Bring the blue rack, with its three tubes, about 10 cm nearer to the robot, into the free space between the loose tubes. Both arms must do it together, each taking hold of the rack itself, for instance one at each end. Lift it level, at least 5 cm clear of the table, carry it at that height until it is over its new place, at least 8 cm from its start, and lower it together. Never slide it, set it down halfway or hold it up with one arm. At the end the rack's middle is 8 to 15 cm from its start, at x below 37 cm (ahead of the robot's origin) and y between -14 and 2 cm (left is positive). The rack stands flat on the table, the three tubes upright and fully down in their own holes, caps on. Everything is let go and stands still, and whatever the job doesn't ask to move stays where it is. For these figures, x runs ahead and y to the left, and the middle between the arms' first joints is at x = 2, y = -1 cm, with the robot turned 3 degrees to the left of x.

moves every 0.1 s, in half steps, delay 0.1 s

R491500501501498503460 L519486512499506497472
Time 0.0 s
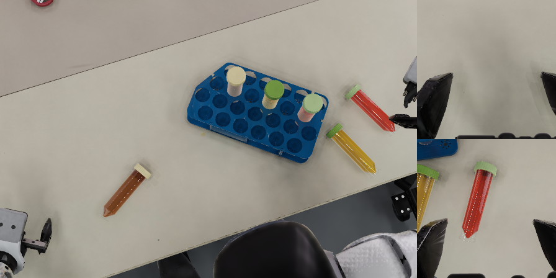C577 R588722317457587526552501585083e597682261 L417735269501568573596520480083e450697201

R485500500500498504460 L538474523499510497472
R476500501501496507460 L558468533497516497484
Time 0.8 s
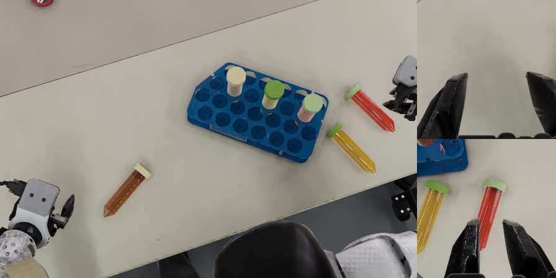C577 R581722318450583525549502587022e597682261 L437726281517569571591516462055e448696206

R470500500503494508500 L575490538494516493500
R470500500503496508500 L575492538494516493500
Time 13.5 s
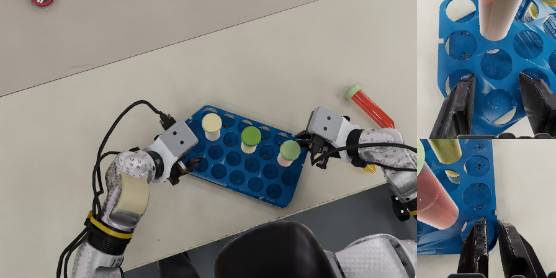C577 R541733301430568521536507593011e594697252 L496734298558570540560496420040e456704238

R500506496
R500504496
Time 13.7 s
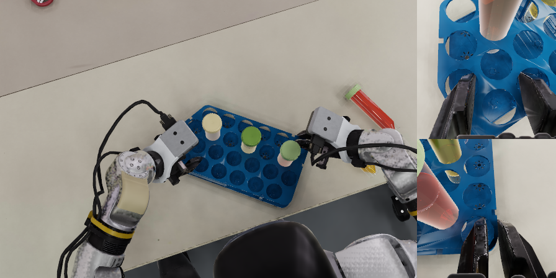C577 R541733301430568522536507593011e594697252 L496735298558570541560496420040e456704238

R500504496
R500504496
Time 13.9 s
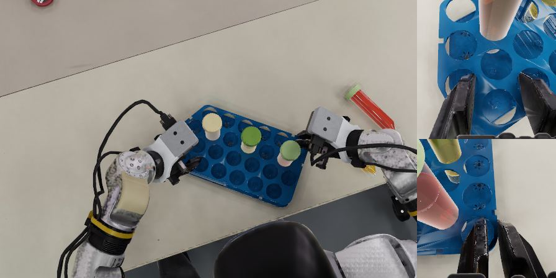C577 R541734301430568522536507593011e594698252 L496735298558570541560496420040e456704238

R499502497
hold
hold
R502502496
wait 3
R500500500500500500514 L503500499500500500516
R500500500500502500512 L503500499500500500516
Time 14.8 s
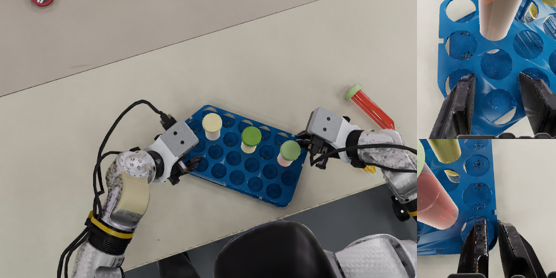C577 R541734301431568522536507593012e594698252 L496735299558570541560497420041e456704238

R500498500500502500508 L501500498500500500513
R501494507 L506498492496506498500
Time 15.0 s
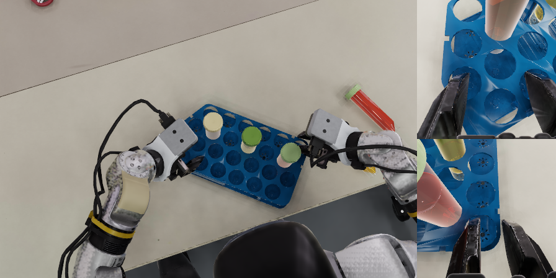C577 R541734300431569520536509593021e594698251 L495735300557570543562498422053e456704238

R504492506 L504496491
R504490506 L499494491
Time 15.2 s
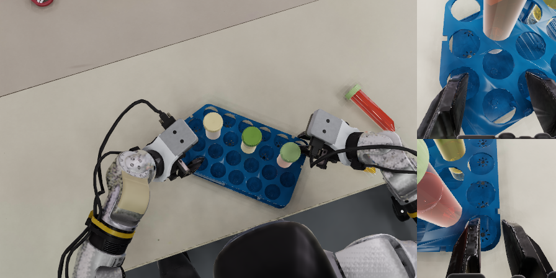C577 R542734299431569521536509593021e594698251 L495735299558570542561497421054e456704238

R507482503 L497486492
R508474501 L492478492
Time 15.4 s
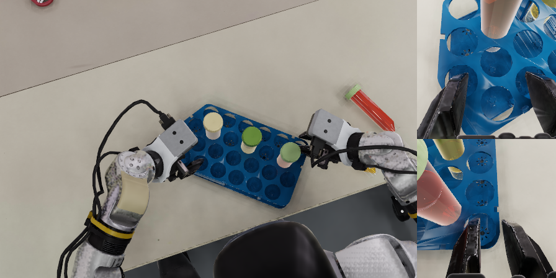C577 R542734299431569521537509592021e594697251 L495734298557571541561497421054e455703238

R512464503 L489468491
R514458504 L489460491
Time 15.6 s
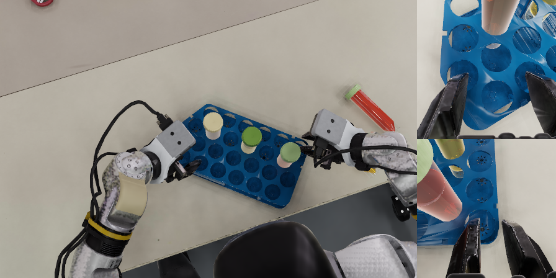C577 R543733299431570521537509592021e595696250 L494733298557571541561497421054e455703237

R523452503508498508500 L482454486505502493500
R527446503509498515500 L477450484510502487500
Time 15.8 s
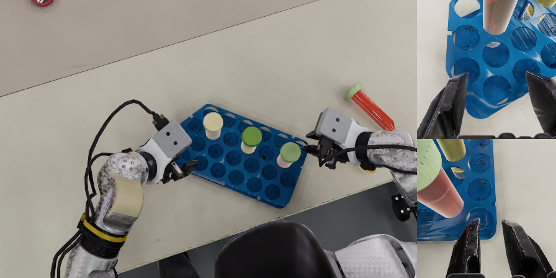C577 R546729298431569520537510592021e596694249 L492729297557571541561497421054e453701236

R535442509515500521500 L469448480514500482500
R542442513515502526500 L467446480519502480500
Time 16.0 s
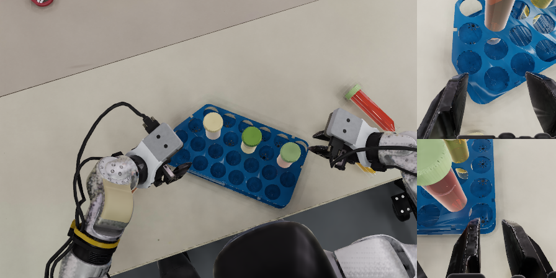C577 R548726298428566521536510593021e597694247 L489726295559568543562496421054e451701234

R529458512512502518500 L479460489514502487500
R515474511509500508500 L493474497509504493500
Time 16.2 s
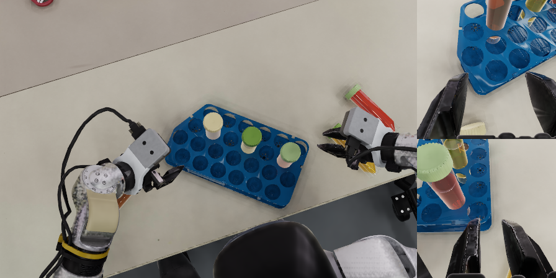C577 R552722299423559524536510593021e597693244 L485722293563562547562497422054e450700229

R503488508506500502500 L504486502506504496500
R501492507 L503492499
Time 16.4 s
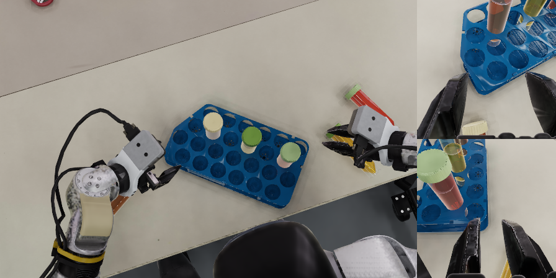C577 R552721299423559524536509593021e597693243 L486721293564561547561497421054e449700228

R499494506 L502494501
R499494506 L503496499
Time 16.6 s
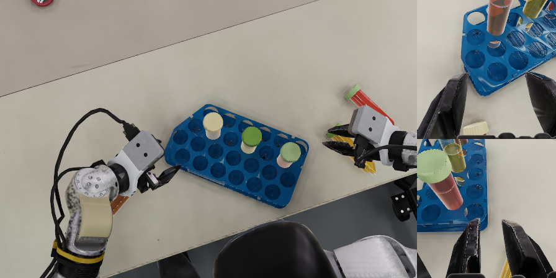C577 R552721299423559524536509593021e597693244 L486721293564560548561497421054e449700228

R500494504
R501496503
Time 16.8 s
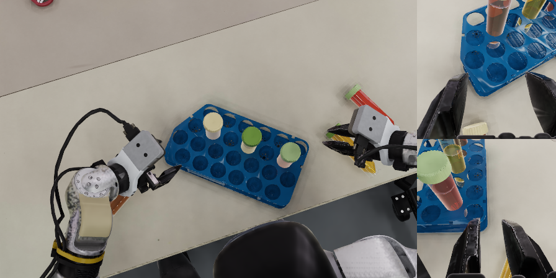C577 R552720299422558525536509593021e597693244 L486720293564560548561497421054e449700228

hold
hold
